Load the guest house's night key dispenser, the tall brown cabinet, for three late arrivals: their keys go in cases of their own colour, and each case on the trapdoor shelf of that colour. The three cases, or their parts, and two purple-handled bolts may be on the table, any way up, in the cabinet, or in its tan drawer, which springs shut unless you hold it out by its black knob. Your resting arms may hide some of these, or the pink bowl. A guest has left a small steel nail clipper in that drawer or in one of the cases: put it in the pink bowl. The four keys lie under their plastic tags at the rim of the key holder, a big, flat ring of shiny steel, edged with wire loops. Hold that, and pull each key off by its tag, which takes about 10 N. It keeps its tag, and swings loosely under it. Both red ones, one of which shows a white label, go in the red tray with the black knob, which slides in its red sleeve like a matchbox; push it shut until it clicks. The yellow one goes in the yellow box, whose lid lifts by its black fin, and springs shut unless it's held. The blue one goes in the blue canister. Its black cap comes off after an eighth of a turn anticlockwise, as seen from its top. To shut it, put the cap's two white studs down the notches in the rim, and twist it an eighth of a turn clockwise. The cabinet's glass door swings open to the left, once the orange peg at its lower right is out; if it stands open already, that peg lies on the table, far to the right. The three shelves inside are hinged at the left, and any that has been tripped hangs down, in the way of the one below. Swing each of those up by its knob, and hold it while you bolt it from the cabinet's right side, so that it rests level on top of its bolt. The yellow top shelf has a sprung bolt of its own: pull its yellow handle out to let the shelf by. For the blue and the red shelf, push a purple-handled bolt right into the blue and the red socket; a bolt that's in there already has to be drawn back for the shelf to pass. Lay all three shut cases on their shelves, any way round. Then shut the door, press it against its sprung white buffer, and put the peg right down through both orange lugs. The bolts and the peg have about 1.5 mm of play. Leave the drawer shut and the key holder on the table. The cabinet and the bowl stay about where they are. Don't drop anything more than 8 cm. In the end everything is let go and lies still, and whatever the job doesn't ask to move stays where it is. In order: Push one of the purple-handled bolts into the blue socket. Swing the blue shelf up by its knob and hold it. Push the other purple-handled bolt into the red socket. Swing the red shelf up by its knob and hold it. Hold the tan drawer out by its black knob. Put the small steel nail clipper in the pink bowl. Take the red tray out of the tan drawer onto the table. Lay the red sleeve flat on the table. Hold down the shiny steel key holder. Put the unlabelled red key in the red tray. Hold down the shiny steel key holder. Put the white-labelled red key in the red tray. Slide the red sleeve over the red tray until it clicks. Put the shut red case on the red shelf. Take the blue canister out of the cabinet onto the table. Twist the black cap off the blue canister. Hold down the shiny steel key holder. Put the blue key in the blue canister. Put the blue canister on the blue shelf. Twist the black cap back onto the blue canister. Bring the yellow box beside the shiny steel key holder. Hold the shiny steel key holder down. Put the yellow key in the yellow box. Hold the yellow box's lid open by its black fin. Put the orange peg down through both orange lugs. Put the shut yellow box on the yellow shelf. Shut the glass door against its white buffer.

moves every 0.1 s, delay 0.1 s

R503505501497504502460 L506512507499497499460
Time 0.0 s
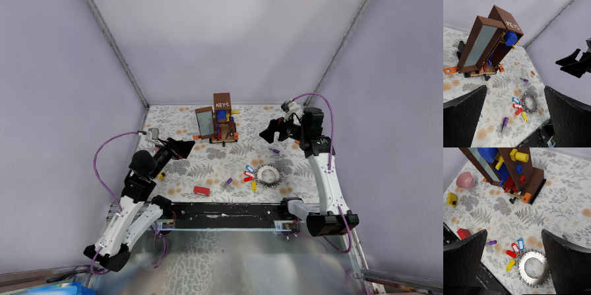C559 R547658371438541567579527556088 L461652353550499587569440460090

R506510502494508504460 L513523514499494499460
R509514503492511506460 L518533521499491498466
R509509503494510505486 L512524522500489497493
R509504505495511506491 L507515527503484495500
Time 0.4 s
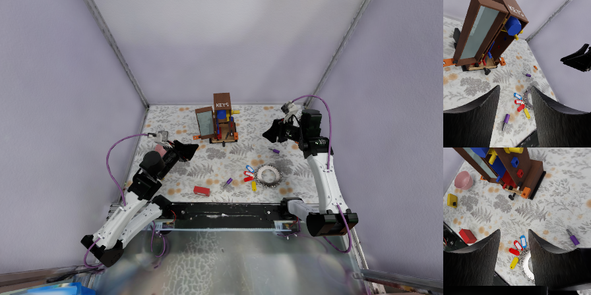C559 R548663371441545567581533549042 L468663355551505586571440462046

R509502505496512507500 L505507528506482492500
R509504506495513507500 L509507528507482491500
R510506506494515508500 L511513529506482491500
R510504507494515508500 L510511530506481490500
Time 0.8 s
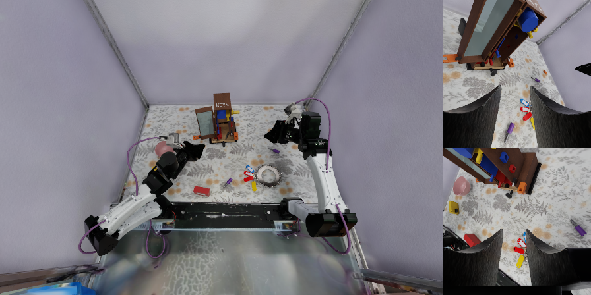C559 R550667371446549569584541536037 L473674362540507591575441471044

R510504507495515508500 L509507529507481489500
R511505508494515508500 L510507528507482488500
R511506508494515508500 L510504528508482487500
R510506508494515507500 L510504527508482487500
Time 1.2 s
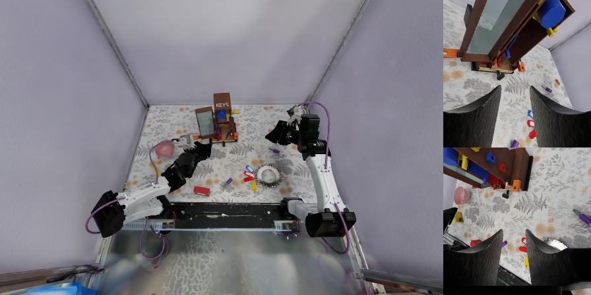C559 R553671372452552571584550520037 L479686370527509596579441483044

R510507509493515508500 L513504528508482486500
R511509509493516508500 L515501529509482485500
R511509510493515508500 L516495529509483484500
R511511510492515507500 L517491530509484484500
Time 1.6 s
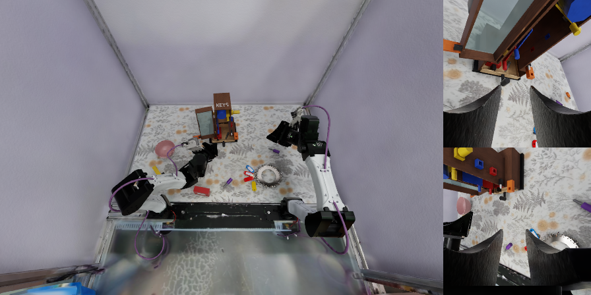C559 R555675372459556572582557503037 L484698378514508599580440494044

R510511509492515507500 L518489529509484484500
R510511508492515507500 L518496528508484485500
R512515507490517509500 L512500533506487488500
R514517508488519510500 L506498540506489489500
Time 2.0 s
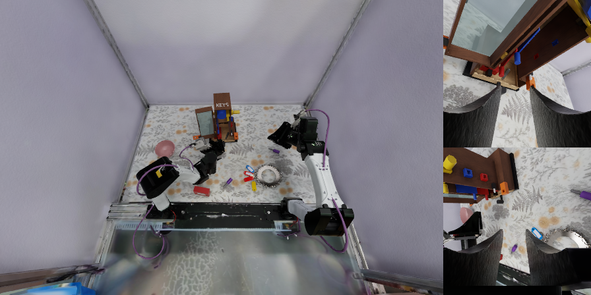C559 R558679373465561571578561487037 L491703386502504600577436501044

R512513507491515508500 L501489532506492490500
R511514507490516508500 L497483523506493491500
R511515506489517508500 L497482511505496493500
R513519506487519510500 L499483506504497494500
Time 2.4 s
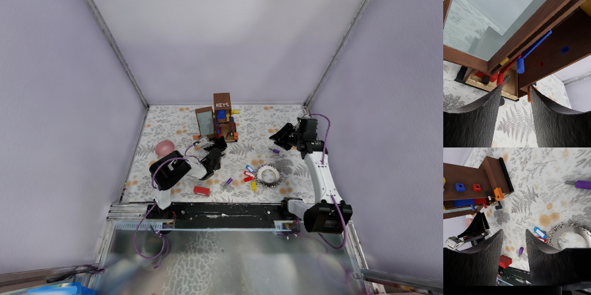C559 R561683375470565570570565469037 L492706394496502600574433504044

R515523506485521511500 L499485506503497495500
R516524505484522511500 L499486506503497495500
R515522505484522511500 L499486506503497495500
R514522504484522511500 L499486506503497495500
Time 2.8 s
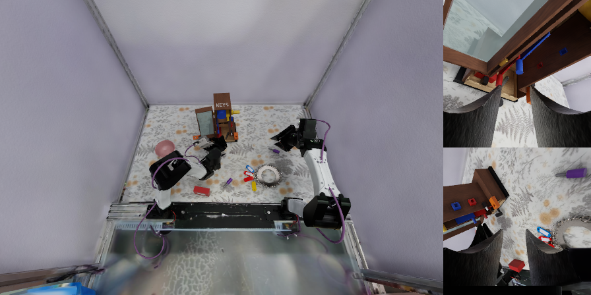C559 R565690377476572565555565448037 L492705394495501600573432504044

R515522504485522511500 L500486506503498496500
R515520505485522511500 L500486506503498496500
R515518506486522511500 L500486506503498496500
R515517507486522511500 L500486506503498496500
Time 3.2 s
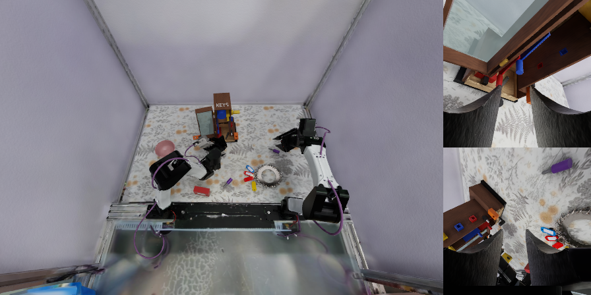C559 R568696378481579558536561429037 L492705394495501600573432504044

R515514508486522511500 L500486505503498496500
R515514507486522511500 L500486506503498496500
R515514507486522511500 L500486506503498495500
R515513508487522511500 L500486506503498495500
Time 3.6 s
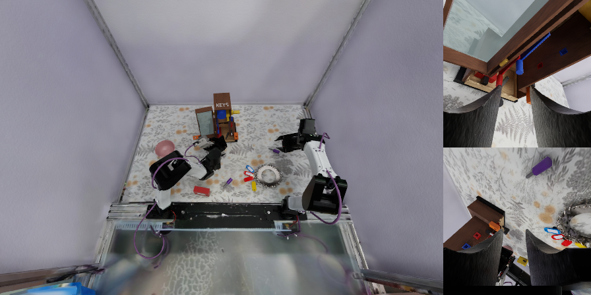C559 R572703379483586548515551415037 L492705394495501600573432504044

R515513508487522511500 L500486505503498496500
R514512508486521511500 L500486506503498496500
R513512508486521512500 L500486506503498496500
R513512508486521512500 L500486506503498496500
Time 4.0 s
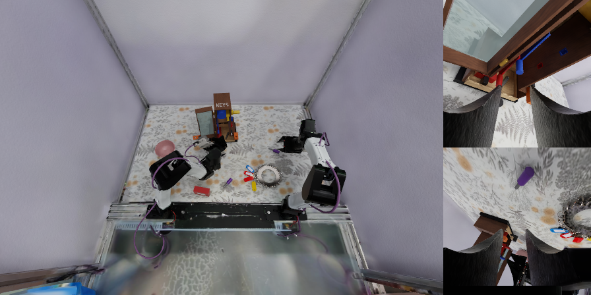C559 R576710380483591538492537408037 L492705394495501600573432504044

R513514506486522512500 L500486506503498496500
R512514505485522512500 L500486506503498496500
R511514505485521512500 L500486506503498496500
R510514505485521513500 L500486506503498496500
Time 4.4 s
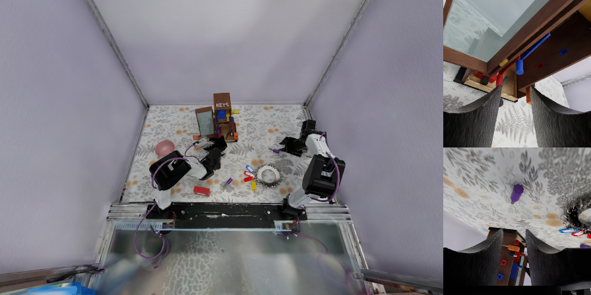C559 R580717381481594528470521407037 L492705394495501600573432504044

R509513504486520512500 L499488505503498496500
R505508503490515510500 L498491503502498497500
R500505503493510508500 L497496501
R497503504496507506500 L497499500
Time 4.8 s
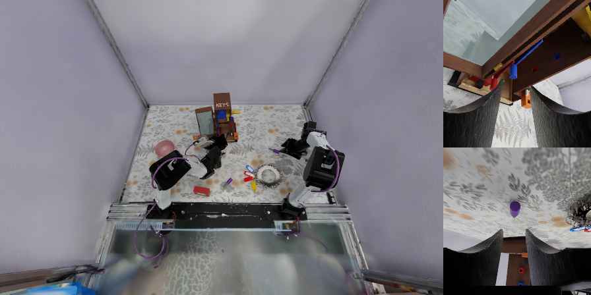C559 R583723381477595519453506412037 L492703395494499600571430503044

R497503504497505505500 L497499500
R497504504498504504500 L497500499500499500500
R496504505498503504500 L497501499
R496505505499502504500 L497502499
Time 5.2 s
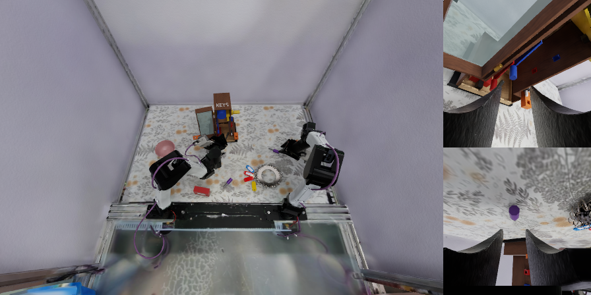C559 R583725382476595517448503414037 L492702395494499600571429503044

R495507504498502504500 L497503498
R496505503499502503500 L497503498
R496503502499501503500 L497503498
R496501500 L498504498
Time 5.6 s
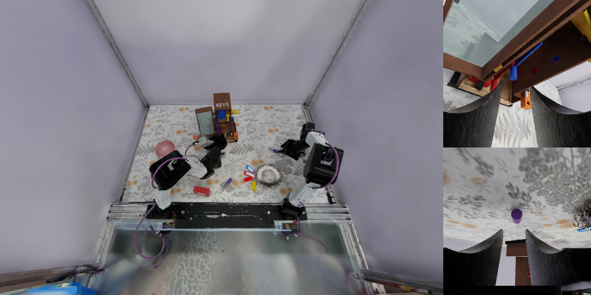C559 R583727383475595518447502415037 L492702395493498600570429504044

R495501499498500503500 L498504498
R495501498498500503500 L498504498
R495501498498500503500 L498504498
R495501498498500503500 L498504498
R495501498498500503500 L498504498
R495500498498500503500 L498504498
R496500498498500503500 L498504498
R497499498 L498504498
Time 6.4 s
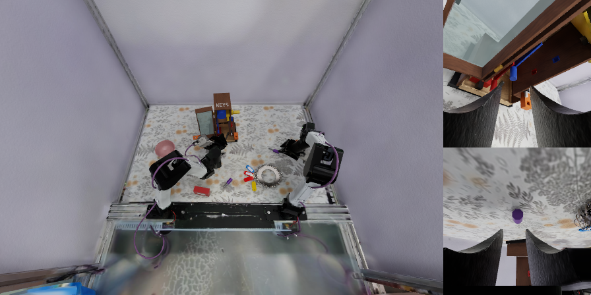C559 R583728383474595518446501416037 L492702395493498600570429504044

R497499499 L499503499
R498499499
R498499499
R498499499
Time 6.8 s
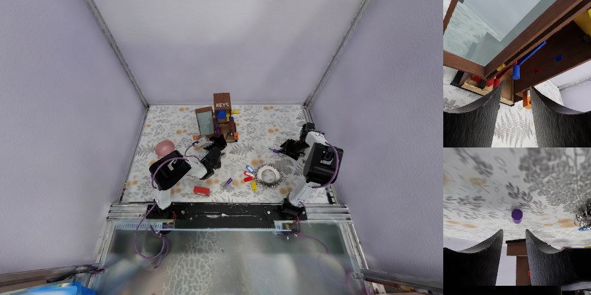C559 R583728383474595518446501416037 L491703395493499600571430504044

R498498499
R498498499
R498498499
R499498500
R499498500
R499498500
R499498500
R499498500
hold
R499498501
R500498501
R500498502
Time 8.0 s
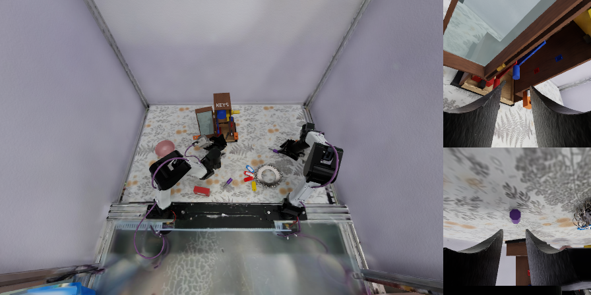C559 R582728383473595516446499416037 L491703395493499600571430504044

R500498502
R499505502
R498511502
R497515501
R496514500
R496515499
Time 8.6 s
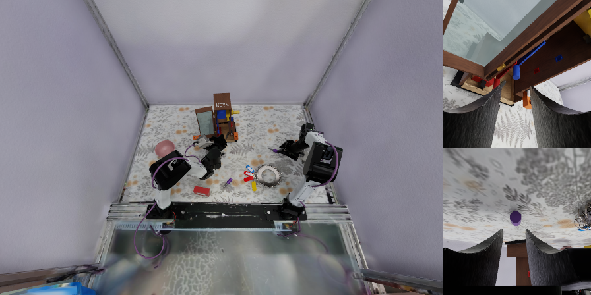C559 R582730383473595516446499416037 L491703395493499600571430504044

R497514499
R497515498
R497515497
R497515497
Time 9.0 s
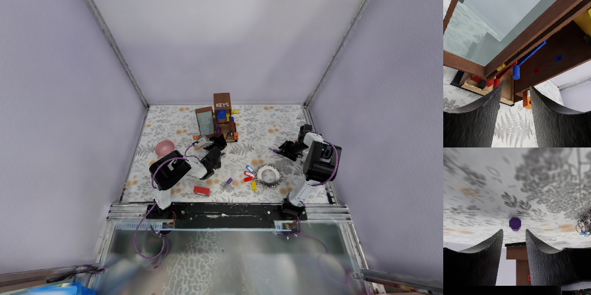C559 R582732383473595516446499416037 L491703395493499600571430504044

R497514498
R497511498
R498509498
R498507498
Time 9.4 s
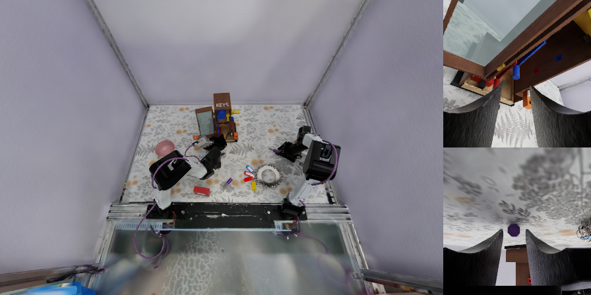C559 R581735383473595516446499416037 L491703395493499600571430504044

R498506497
R498506497
R498506496
R498506496
R498506496
R498506496
R498506496
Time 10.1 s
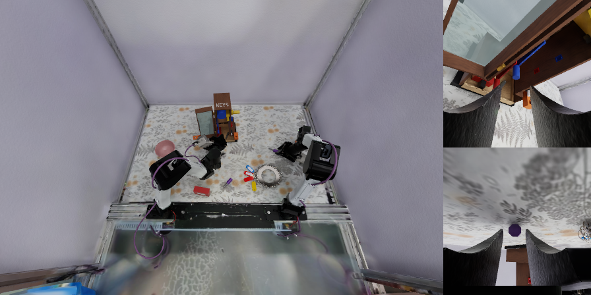C559 R581735383473595517446499416037 L491703395493499600571430504044

R498505497
R499503499
hold
hold
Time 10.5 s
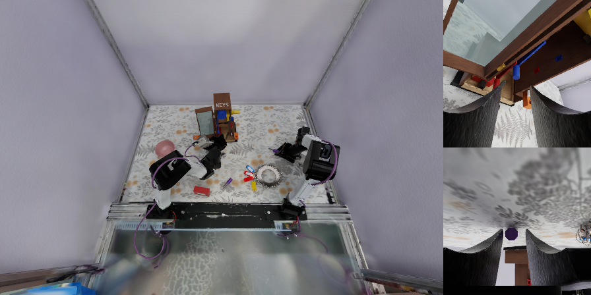C559 R580736383472595516446499416037 L491703395493499600571430504044

hold
hold
hold
R501501499500500499463
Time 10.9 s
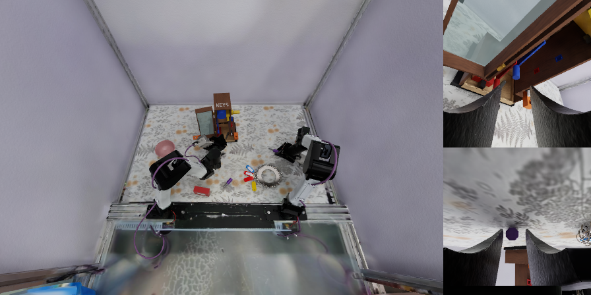C559 R580736383473595517446499416037 L491703395493499600571430504044

R501500499500500499463
R501500499500500499477
R501500499500499499483
R501500499500499499483
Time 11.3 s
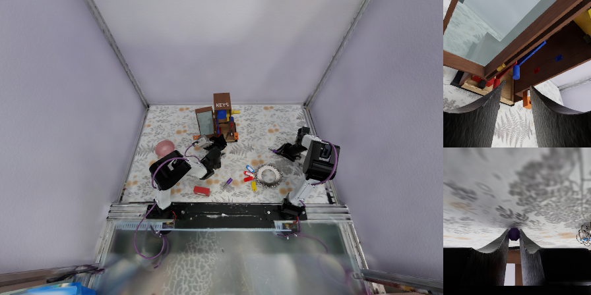C559 R580736383473595517446499416018 L491703395493499600571430504044

R501500499500500499483
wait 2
R502485502501499499490 L499499507499500501500
R502470505503499499490 L498499513
R503470506503500498490 L498499513
R503456507504500498490 L497500515
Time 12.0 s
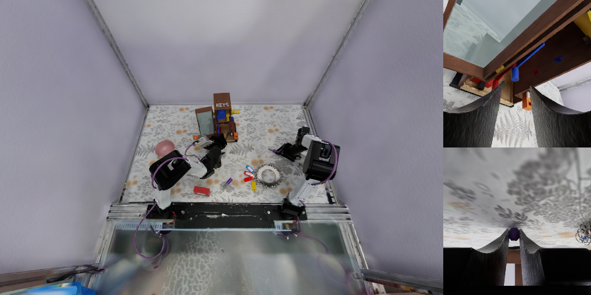C559 R580736382472595516446498416018 L491702396492499600571430505044

R503446505504500498490 L498502515
R502439503503500498490 L500502516
R490448506509495498490 L500502512
R478461507513491498490 L500503507
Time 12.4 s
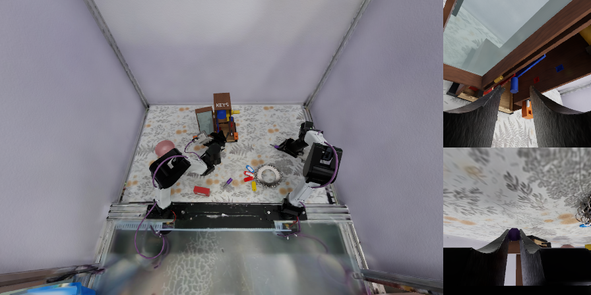C559 R581724385473594519447501415018 L490701400491499600571430506044

R468470512518487498490 L500504503499502501480
R465472517521485499490 L500503503499502501480
R467469524525485499490 L508500501499502501486
R468465529528485499490 L515497500
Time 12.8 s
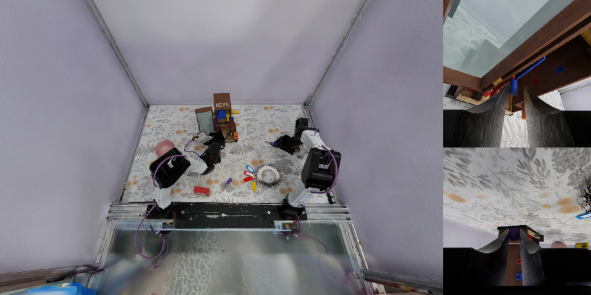C559 R571719386472592525456511411018 L491701401492499600571430505025

R467462531530485499490 L521494499
R467461531530484499490 L523493498
R467460532531484499490 L522492497
R467459532531484499490 L518491498
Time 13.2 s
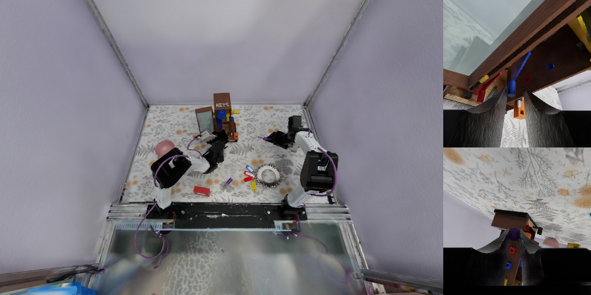C559 R561713393468586540469530410018 L496699401494499600571430504024

R466459532532484498490 L515489499499499500500
R466458533532483498490 L513487499
R467454533532484498490 L511486499
R469452534532485499490 L509484498500499500500
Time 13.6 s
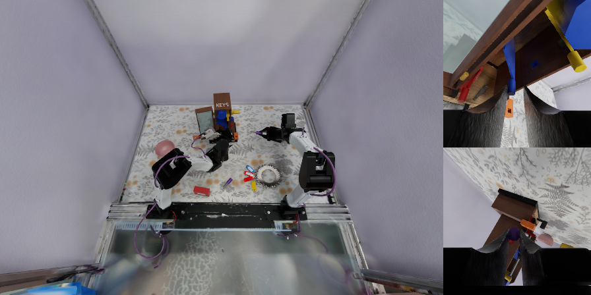C559 R551707401462576552482549415018 L501695401494499600571429504024

R476456530528488499490 L507485498
R474457531529487499490 L506483498
R472457531530486499490 L506479498
R477460527526488499490 L504481498
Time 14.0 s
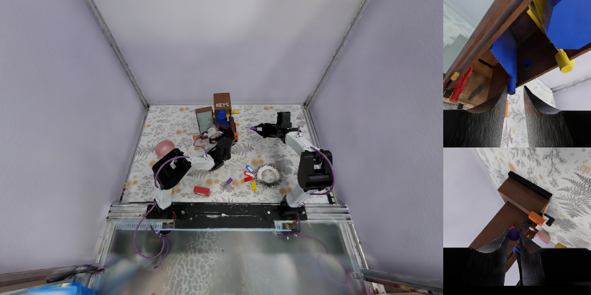C559 R543703406456566560491564423018 L504692402493500600571430505024

R476458526526488499490 L503479498
R478458525526489499490 L501478497
R478458525526490499490 L502474497
R482462521522492500490 L501474496
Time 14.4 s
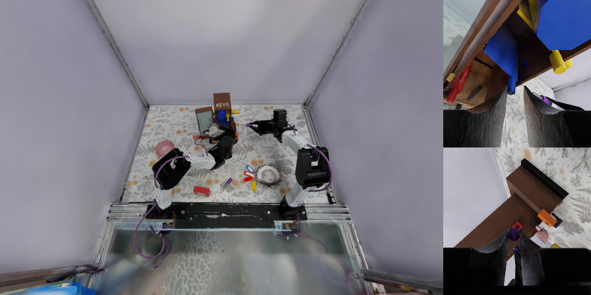C559 R536699410450558564499573432018 L505691402493501600572431506024

R484465517519494500490 L500473496502500497500
R486465515517495500490 L499475496502500497500
R486467514516496500490 L499475497502500497500
R486468514515496500490 L499475497502500497500
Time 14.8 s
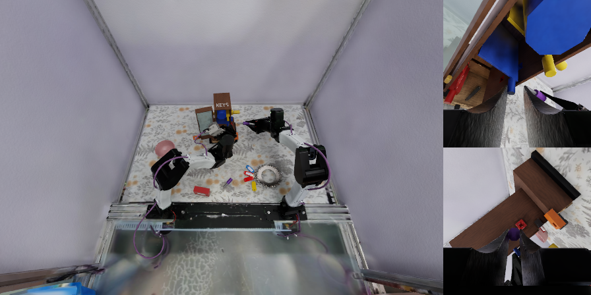C559 R532698412447554566502578438018 L505689402493501600573432506024

R488470514514497500490 L499475497502500497500
R489470515514498500490 L499475496502500497500
R489470515514498500490 L499475496503500496500
R491470515514499500490 L499476496503500496500
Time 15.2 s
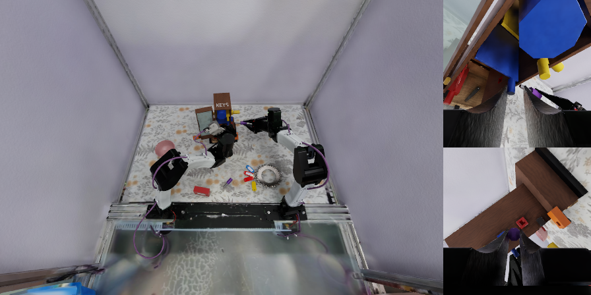C559 R528697412445552565503579439018 L505688402493502600573432506024

R495470515513500500490 L498478497503500496500
R498471515513500500490 L498478497503500496500
R500471515512501500490 L499478497503500496500
R500471515512501500490 L499478496503500496500
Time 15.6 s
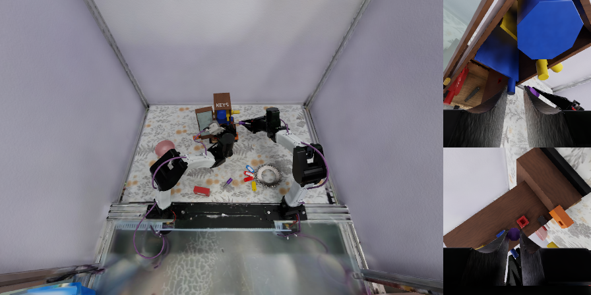C559 R526697412444551565504580440018 L505687402493502600573432507024

R500472515512501500490 L499478496503500496500
R500472515512501500490 L499478496503500496500
R500472514512500500490 L499478496503500496500
R500472514512500500490 L498478497503500496500
R500472514512500500490 L498478497503500496500
R500472514512500500490 L499478497503500496500
R500472514512500500490 L499478496503501496500
R500474513511500500490 L499478496503501496500
R501483509508501500490 L499478496503500496500
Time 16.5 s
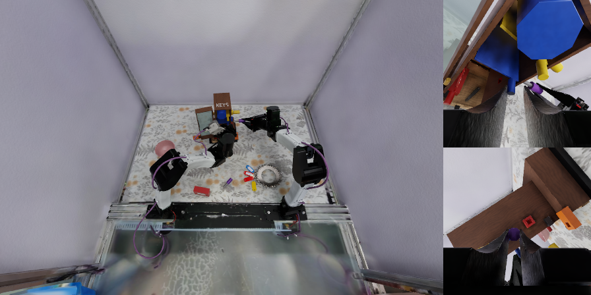C559 R526693414444547568504583445018 L505687402493502600573432507024

R501493504504501499490 L500479496503501496500
R502499501 L500480496503501496500
L499480497503500496500
L500480496503501496500
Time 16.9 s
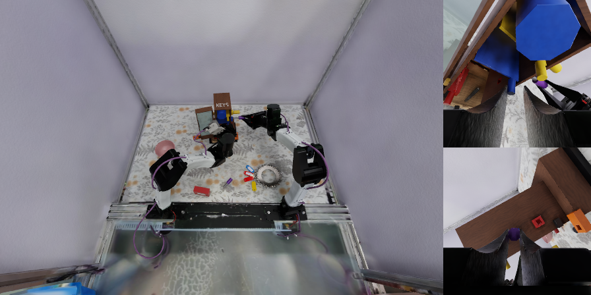C559 R526690416444544570504586449018 L505687402493502600573432507024

L500480496503501496500
L499480497503500496500
L500480496503501496500
L500480496503501496500
L500480496503501496500
L499480496503500496500
L500480496503501496500
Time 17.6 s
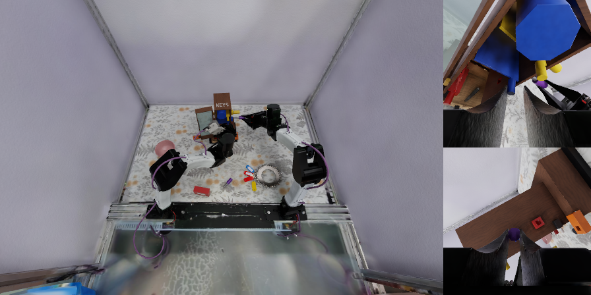C559 R526690416444544570504586449018 L505687402493502600573432506024

L499482497503500496500
L500485498502500497500
L500488498502500498500
L500488498502500498500
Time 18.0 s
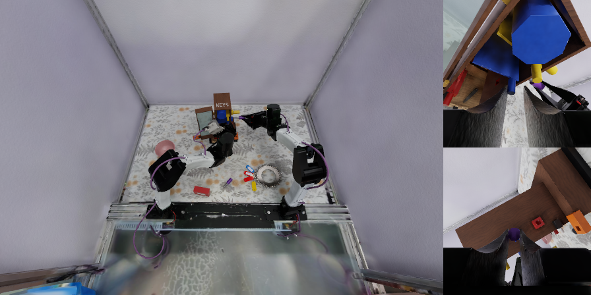C559 R526690416444544570504586449018 L505685402493501600572431506024

R498503499 L500488498502500497500
R496505498499501499490 L500488498502500497500
R496506498 L500488498502500497500
R496506498 L500488498502500497500
R497505497 L500488498502500498500
R499505498 L500488498502500498500
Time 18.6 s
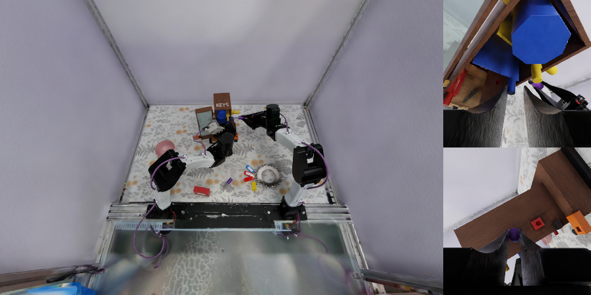C559 R526690416445544571504586450018 L505685402493501600572431506024

R498504498 L500488498502500497500
R498505497 L500488498502500497500
R498505497 L500488498502500497500
R498504497 L500488498502500498500
R498504497 L500488498502500498500
R498504497 L500488498502500497500
R498504497 L500488498502500497500
R498505497 L500487498502500497500
R498504497 L500488498502500498500
R499504498 L500488498502500498500
R499504498 L500488498502500497500
R499504498 L500488498502500497500
R499504498 L500488498502500497500
R499504498 L500488498502500498500
R499504498 L500488498502500497500
R499504498 L500488498502500497500
R500503498 L500488498502500497500
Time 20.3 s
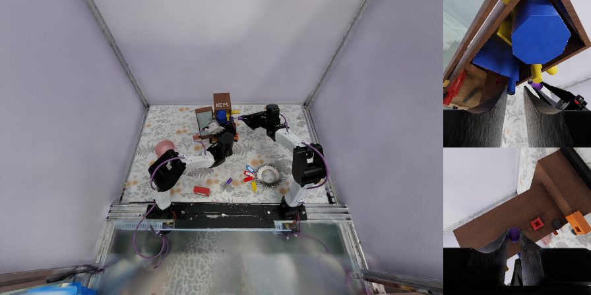C559 R525691416445545571505586449018 L505685402493501600572431506024

L500488498502500498500
L500488498502500497500
L500488498502500498500
L500488498502500497500
L500488498
R498499500 L500488498502500497500
R496498500 L500488498
R493497500501500500490 L500488498
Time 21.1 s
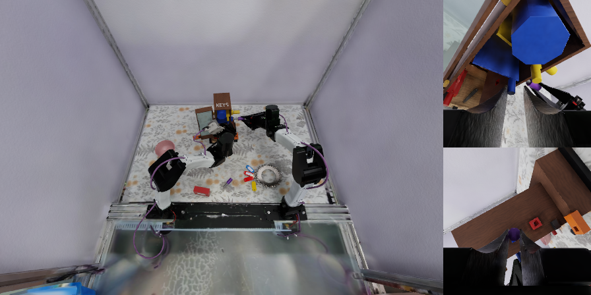C559 R525691416445545571504586449018 L505685402493501600572431506024

R491497500 L500489498
R491497499 L500489498
R493498498 L500490498
R496498497 L501492499
